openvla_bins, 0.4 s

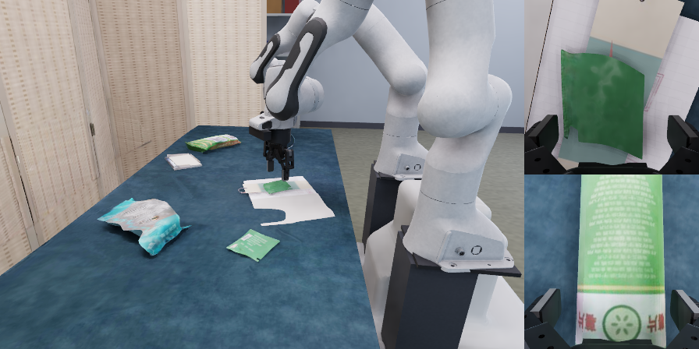R 69 -200 1647, 11 99 2, -96 11 -27, 85. L 49 -2 1124, -1 93 36, -48 -32 82, 85. Camera 469, 0 -93 -38

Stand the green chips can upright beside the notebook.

128 128 128 128 128 128 254 128 118 124 128 128 128 254
